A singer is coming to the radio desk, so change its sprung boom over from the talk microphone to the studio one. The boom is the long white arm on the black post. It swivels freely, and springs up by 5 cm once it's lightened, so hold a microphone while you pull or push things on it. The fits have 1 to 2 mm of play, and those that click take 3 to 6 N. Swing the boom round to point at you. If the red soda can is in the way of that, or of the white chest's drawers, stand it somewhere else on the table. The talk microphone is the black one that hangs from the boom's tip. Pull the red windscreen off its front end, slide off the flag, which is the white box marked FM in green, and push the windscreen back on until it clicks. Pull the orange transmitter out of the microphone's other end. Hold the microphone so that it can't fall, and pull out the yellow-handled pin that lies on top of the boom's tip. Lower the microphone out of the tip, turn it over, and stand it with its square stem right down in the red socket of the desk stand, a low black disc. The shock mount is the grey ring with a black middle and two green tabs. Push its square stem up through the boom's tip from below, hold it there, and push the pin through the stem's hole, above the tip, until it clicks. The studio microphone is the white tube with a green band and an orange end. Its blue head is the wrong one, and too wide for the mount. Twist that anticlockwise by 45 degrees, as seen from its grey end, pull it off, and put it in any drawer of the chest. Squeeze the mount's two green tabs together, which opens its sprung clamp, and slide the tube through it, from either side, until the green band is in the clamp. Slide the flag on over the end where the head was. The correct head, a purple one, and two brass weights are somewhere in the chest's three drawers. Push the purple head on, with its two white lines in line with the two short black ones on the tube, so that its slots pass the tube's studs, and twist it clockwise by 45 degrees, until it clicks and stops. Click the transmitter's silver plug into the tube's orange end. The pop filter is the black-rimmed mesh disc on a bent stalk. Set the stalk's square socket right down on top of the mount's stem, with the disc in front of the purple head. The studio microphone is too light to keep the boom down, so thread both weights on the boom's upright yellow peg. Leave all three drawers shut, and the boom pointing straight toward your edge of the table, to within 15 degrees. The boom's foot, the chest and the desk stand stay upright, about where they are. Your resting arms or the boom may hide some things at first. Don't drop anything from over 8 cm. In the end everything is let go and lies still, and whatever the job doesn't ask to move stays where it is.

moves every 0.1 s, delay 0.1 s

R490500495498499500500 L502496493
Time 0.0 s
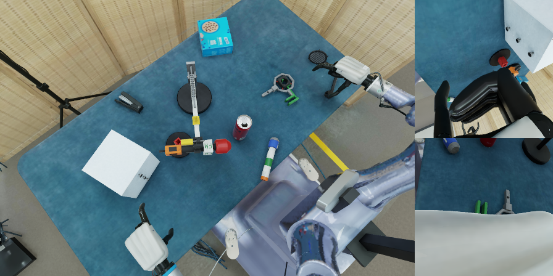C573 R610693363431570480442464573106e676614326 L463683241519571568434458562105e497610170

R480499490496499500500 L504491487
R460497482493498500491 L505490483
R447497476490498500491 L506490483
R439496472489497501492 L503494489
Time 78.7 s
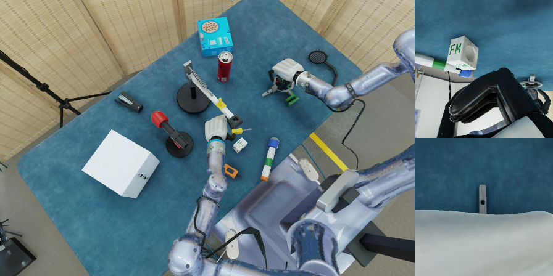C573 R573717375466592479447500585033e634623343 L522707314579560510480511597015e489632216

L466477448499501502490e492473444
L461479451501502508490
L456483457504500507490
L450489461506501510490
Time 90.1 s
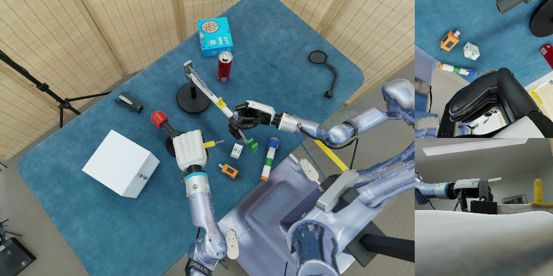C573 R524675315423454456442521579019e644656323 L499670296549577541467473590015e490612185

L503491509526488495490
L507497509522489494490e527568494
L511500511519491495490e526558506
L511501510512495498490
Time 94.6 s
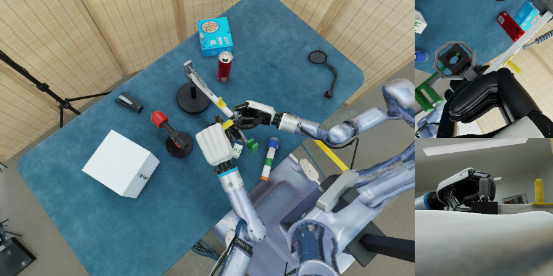C573 R524675314423454456442521579019e644656324 L514667309544551573450446568028e504653190

R500497502 L492496493
R500498501500501501537 L482497485498500503500
R500498501500501501537 L476497478497502506500
R500498502500501501522 L469509478493505515500
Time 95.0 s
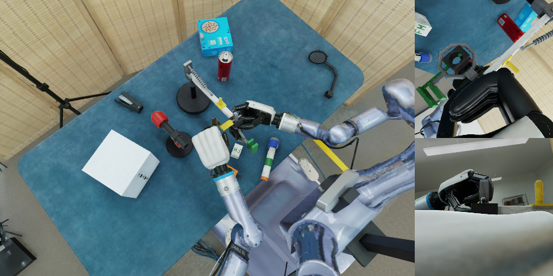C573 R524674313424453455441520578040e645656324 L509666304544554572453446570029e500647186

R502501507500502500506 L467520481489507523500
R507501512 L465527482487508527500
R513501516 L468527483487510527500
R518502519 L470529483486510527500
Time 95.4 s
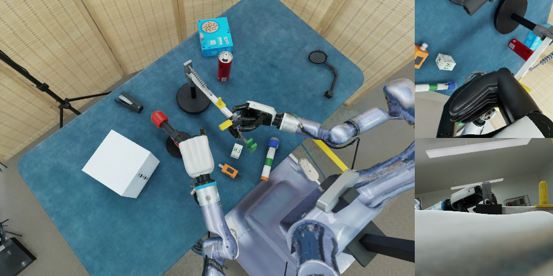C573 R526674315424453455441521578042e647655324 L496676297530577556481447583029e494633182

R520502520 L470529484486510527500
R513501515 L471529484486510527496
R505500509 L470529484487510527500
R501500506 L471529484487510527500
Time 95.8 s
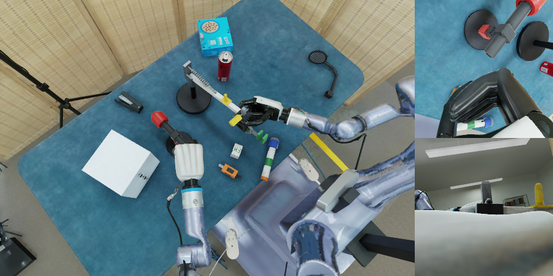C573 R531675318424453455441521578043e652653324 L485688291503593537511463592029e490623185

R501500506 L470528484487510527500
R501500506 L471528484486510526500
R501500506 L470528483486510526500
R501500506 L471528483487510526500
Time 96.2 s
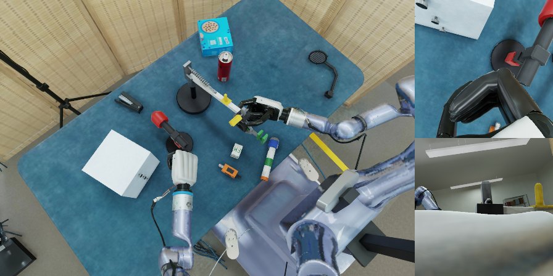C573 R531675318424453455441521578043e652653324 L473700284471594520535491593029e487620189

R501500506 L471529483487510526500
R501500505 L472530484487510525500
R501500504 L472529484487510525500
R501500504 L472529484486509525500
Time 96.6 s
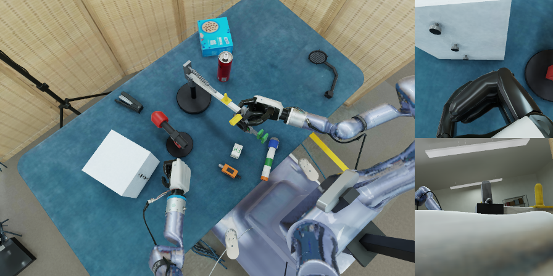C573 R531674319424453456442520579043e652653324 L461712278439579510545524586029e487623193

R501500503 L472529485486509524500
R500500503 L479522489490507518500
R500501503 L486515492494505513500
R500501503 L494507496497502506500
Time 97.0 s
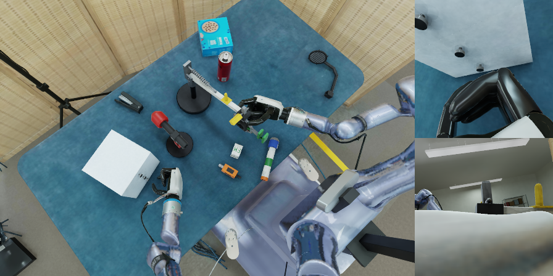C573 R531674319424453456442520579043e652653324 L452721273420560508544549575029e487627196

R500500503 L497503497
R500500503
R500501503
R501501503
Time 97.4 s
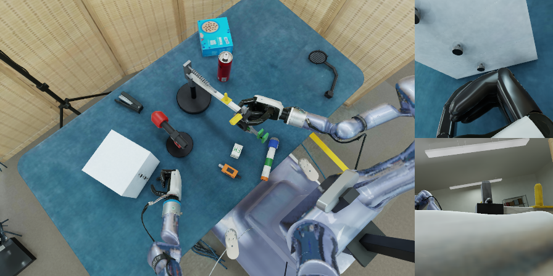C573 R531674319423453456442520579043e652653324 L451722273420559507543550575029e487628197

R501501503
R500501503
R500501502
R500501502
R500501502
R500501503
R500501503
R500500502
R501500502 L493500503
R501500502 L485500508
R500500502 L485499510
R500500502 L488500510
R500500502 L494501505500501500471
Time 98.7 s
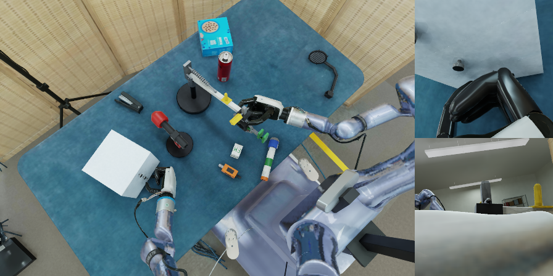C573 R531674319423453456442520579043e652653324 L445722275420559506543550575029e487628201

R501500502 L499500503500501500471
R501500502 L502501501500501500494
L501501501500501500493
L501501501500501500493
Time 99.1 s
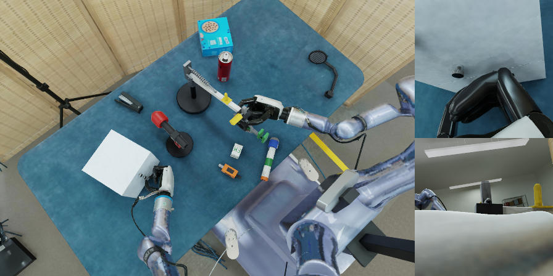C573 R531674319423453456442520579043e652652324 L444722276420559507543550575012e487629202

L502501501
L502501501
L502501501
L502501501
L502501501
hold
L502501501
hold
L502501501
hold
L505501499
L509501497
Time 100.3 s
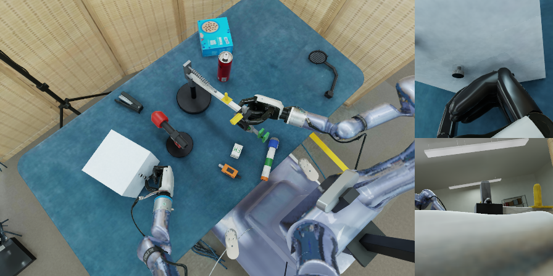C573 R531674319423453456442520579043e652652324 L445722276420559507543550575012e487629201

L519501491
L527501486
L531501483
L532501483
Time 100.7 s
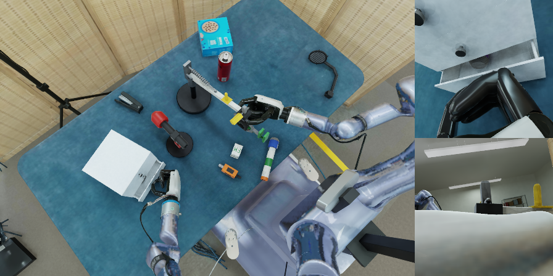C573 R531674319423453456442520579043e652652324 L454722271419558507543551575012e488628193

L532501482
L533501482
L529501484
L525501486
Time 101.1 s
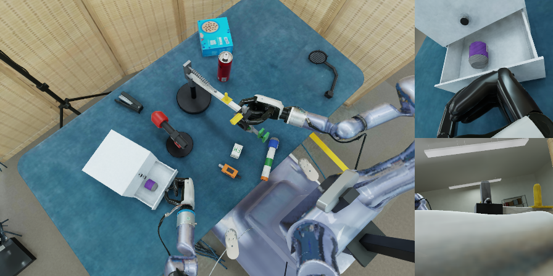C573 R531674319423453456442520579043e652652324 L466722264419558508544551574012e493629182

L518501490
L512501494
L506501497
L503501499
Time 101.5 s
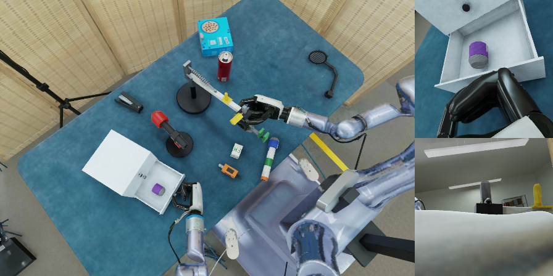C573 R531674319423453456442520579043e652652324 L471722261419559508544550575012e496630177

L502501500
L502501500
L502501500
L502501500
L502501500
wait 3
R500503500 L501501499500500500521
R500505500 L501501499500500500521
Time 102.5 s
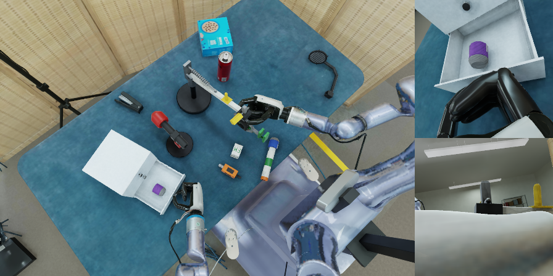C573 R531675320423453456443520579043e652652325 L471722261419559507543550575013e496631176

R500505500502495500493 L501500499500500500510
R499505500504489500493
R499506501506487499488 L502497498
R499506499507487499491 L506495496
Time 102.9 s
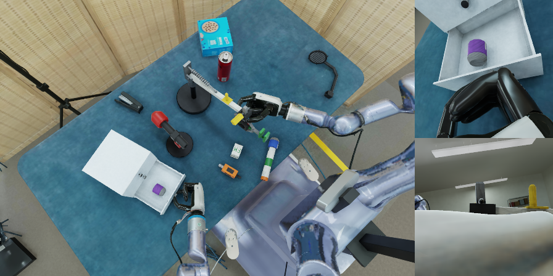C573 R531675322429453448435517574037e652650327 L473722261420559507544550575021e497631175

R499505497505491499469 L508495493
R500505497503497499471 L508494492
R501504499500500499488 L503496495
R501504499500499499488 L499498499
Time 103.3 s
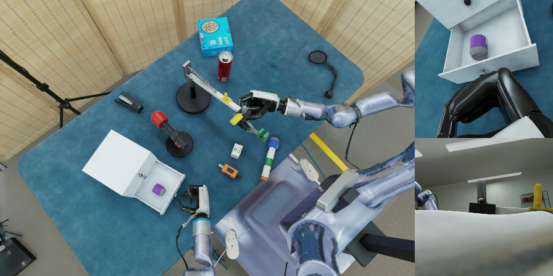C573 R531675322433455441430514570018e652647329 L477720258420560507544550575021e499631172

R501504498500499499488 L497499500
R500505498 L497499499
R500504498 L497499499
R500504498 L497499499
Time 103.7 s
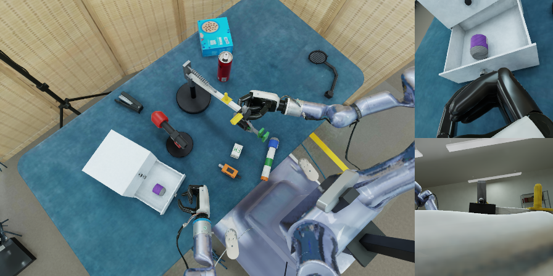C573 R531675322433455441430514570018e652647329 L477720258420560507544550575021e499631171

R500504498 L497499500
R500504498 L497499500
R501504498 L498499500
R501504498 L498499500
R500504498 L498499500
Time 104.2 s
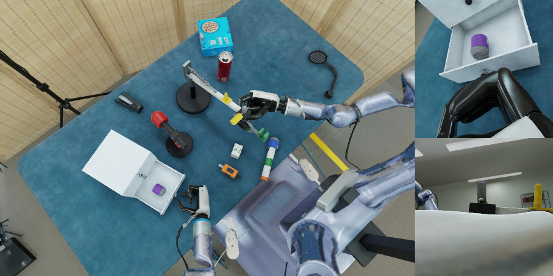C573 R531676322433455441430514570018e652647329 L476720258420559507544550575021e499631171

R500504499 L498499500
R501503499
R501503499
R501503499
R501503499
R501503499
R501503499
R501503499
R501503499
R500502499
hold
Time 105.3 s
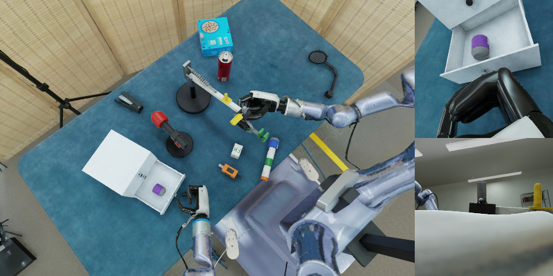C573 R531676322433456441430514570018e651648329 L476720258420559507544550575021e499631171

hold
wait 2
R493500492500505499490
R485500485500509499490
R482496484496512502490
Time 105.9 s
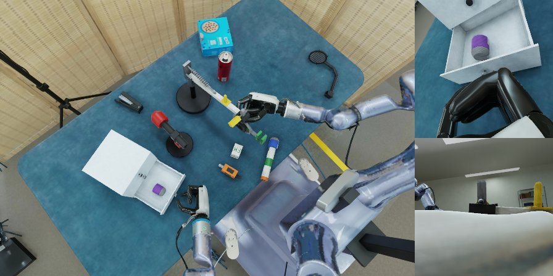C573 R528677319428459444434513574018e650651326 L476720258420559507544550575021e499631171

R482498485497512502490
R489498491497507501490
R496498497497502501490
hold
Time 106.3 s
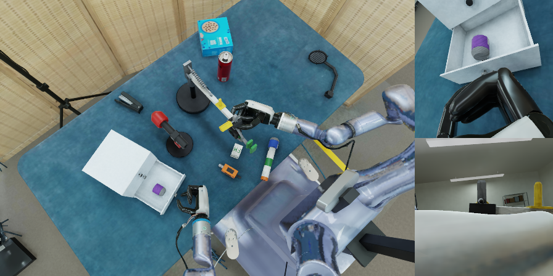C573 R523676315424456453442515580018e645659320 L476720258420559507544550575021e499631171

hold
hold
R500499500500500500528
R500499500500500500528
R501499501500500500518
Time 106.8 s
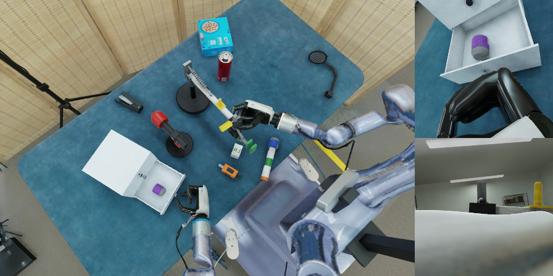C573 R523677315424456453442515580031e645659320 L476720258420559507544550575021e499631171

R501499500500500500505
R504500502
R507501505
R516502511502499500500
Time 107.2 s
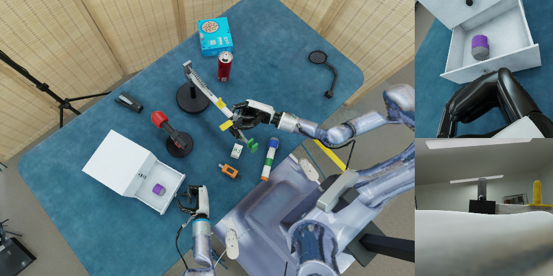C573 R525676316424456453442515580033e647657321 L476720258420559507544550575021e499631171

R522503515504499501500e519486508
R519501515514496502507e514486508
R513498509523493503507
R510500503528492505508
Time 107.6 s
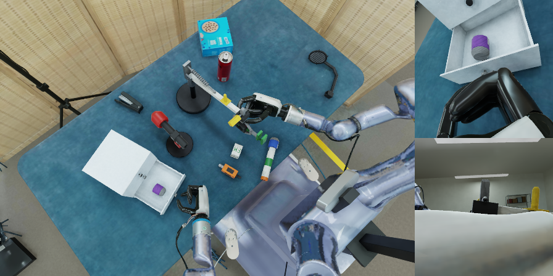C573 R532676322428461442438500578036e651653324 L476720258420559507544550575021e499631171

R510502500530491506507
R511506495531490505508
R512506494531490506506
R512508493530490506507
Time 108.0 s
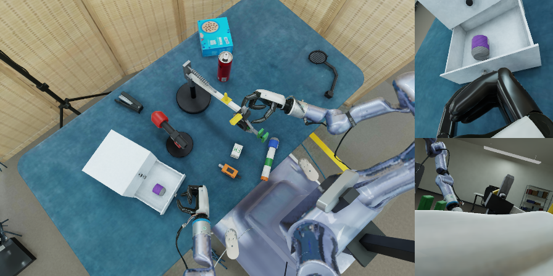C573 R537680322438486422430464562042e649651327 L476720258420559507544550575021e499631171

R512508492529490506507
R510505493529490506508
R508502495529489506507
R504497499528489506508
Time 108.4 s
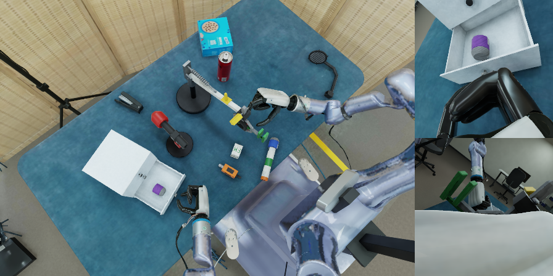C573 R541683321450518416427439531048e643649330 L476720258420559507544550575021e499631171

R501494502529490506507
R499492504529490506509
R497492504528490505507
R499498500529490505508
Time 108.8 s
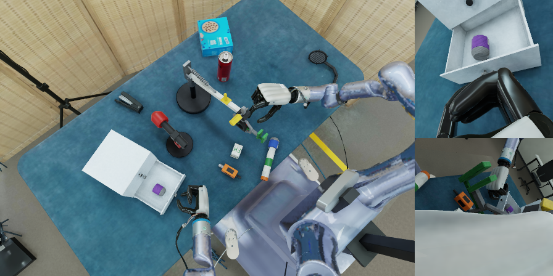C573 R541682323458550424430429492054e637645334 L476720258420559507544550575021e499631171

R503505496529491505507
R508516489529491504507
R511524485528491503506
R513531481528491502506
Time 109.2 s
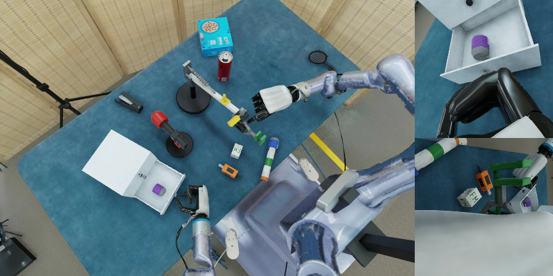C573 R543689320461576448437437454059e635641336 L476720258420559507544550575021e499631171

R515535479528491501505
R516540477528492500500
R516543476528492500500
R511544473527491499500
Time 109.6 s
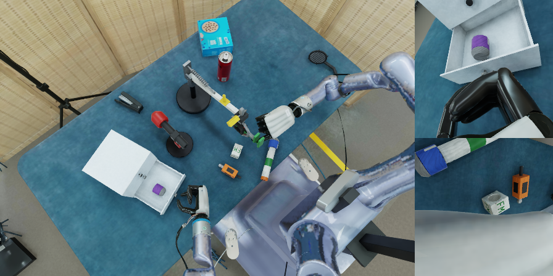C573 R549705311463591481446462425061e635640337 L476720258420559507544550575021e499631171

R506543473528491498500
R488531477523490495500e476489506
R473521481518490492500e457484507
R469505490511493494500
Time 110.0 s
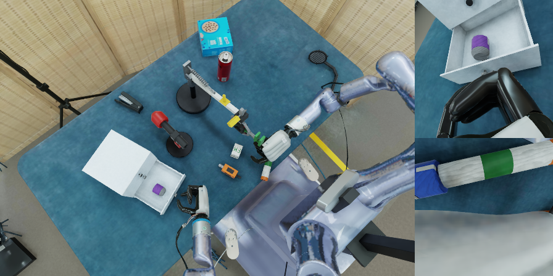C573 R544719303470595509456495410061e630637338 L476720258420559507544550575021e499631171

R476498493505495495500
R486497497502497498500
R495498499
R500499498
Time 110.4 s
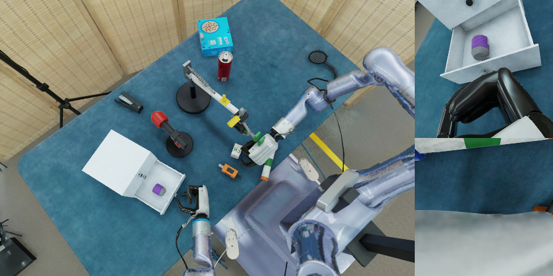C573 R538719302474596513459501409061e621634339 L476720258420559507544550575022e499631171

R500499497
R500499497
R500499497
R500498496
R500498496
R500498497
R500499498
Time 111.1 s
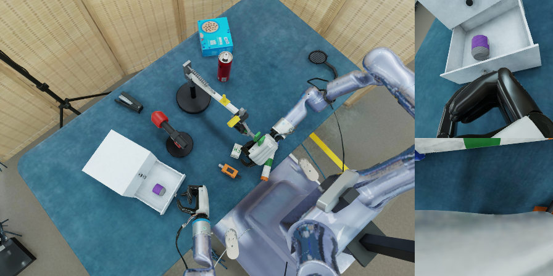C573 R538719302474596512460501408061e620634338 L476720258420559507544550575022e499631171

R500499498
R500499498
R500499498
R500499498
R500499498
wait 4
R495501500499499500500
R490504501499497500500
R485507502
R483508501
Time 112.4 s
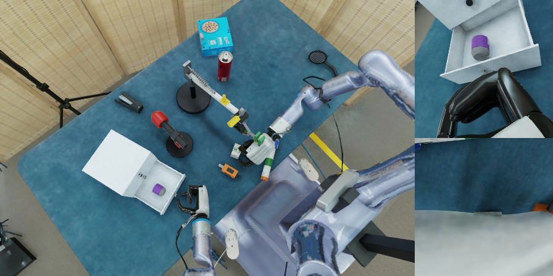C573 R535720302473596511462500408061e616636337 L476720258420559507544550575022e499631171

R487506500
R491504500
R496502500500499500460
R499501500500499500460
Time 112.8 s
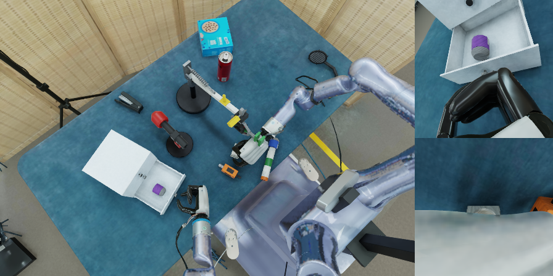C573 R531722303473596511463500407045e612638334 L476720258420559507544550575022e499631171

R500500501500500500461
R500500501500500500462
R500500500500500500462
hold
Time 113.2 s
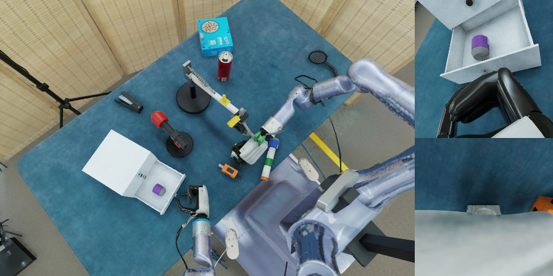C573 R531722302473596510463500407045e612637334 L476720258420559507544550575022e499631171

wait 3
R500495501
R500489501
R499484503
R498483503
R498489503
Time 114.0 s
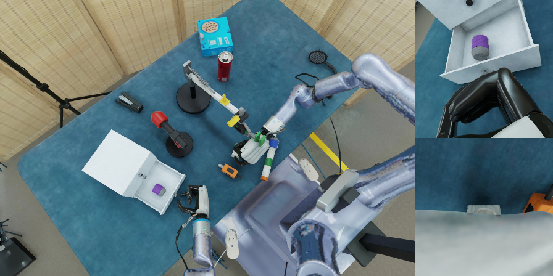C573 R531717302473596510464500407045e613635336 L476720258420559507544550575022e499631171

R498495503
R497497503
R497497503
R497497503
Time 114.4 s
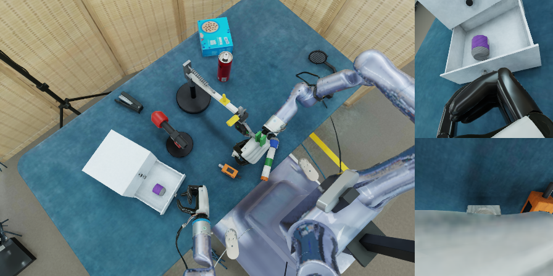C573 R531717302473596510464500407045e613633337 L476720258420559507544550575022e499631171

R497497502
R497497502
R497497502
R497497503
R497497503
R498498502
R498498502
R498498502
R498498502
R498498502
R499498502
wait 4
R506499493
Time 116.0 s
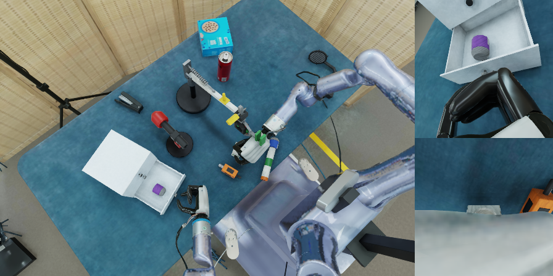C573 R531716302473596511463500407045e614632337 L476720258420559507544550575022e499631171

R514499486
R524495472499497500490
R531489458498495500490
R518485443496494501490
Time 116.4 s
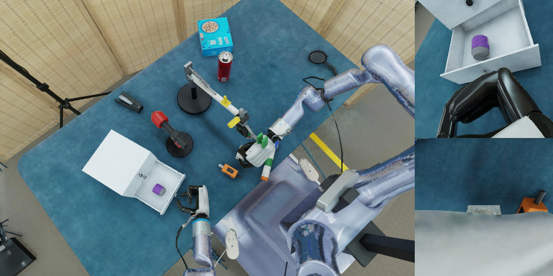C573 R538714295473596511464501407045e617631339 L476720258420559507544550575022e499631171

R499482437496494501490
R478489444499497500490
R468495444501498501490
R463507450501497501490
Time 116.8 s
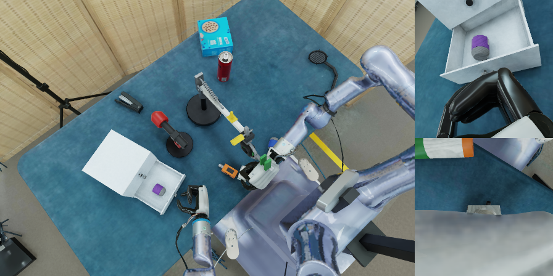C573 R531711275473596511466501406045e613634336 L476720258420559507544550575022e499631171

R461516455499496501490e453519469
R471523470500496501490
R484526480
R496521490
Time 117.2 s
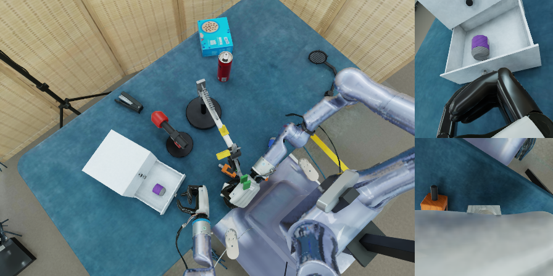C573 R518719263471595510469500405045e600641327 L476720258420559507544550575022e499631171

R502513492
R504507495
R504504496
R504503497
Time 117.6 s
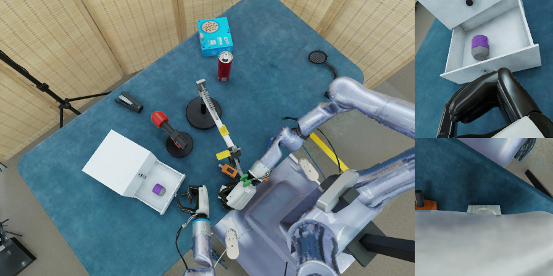C573 R517722262471595509469500405045e598644323 L476720258420559507544550575022e499631171

R504503497
R504503497
R504503497
R503503497
R502502498
R502502498
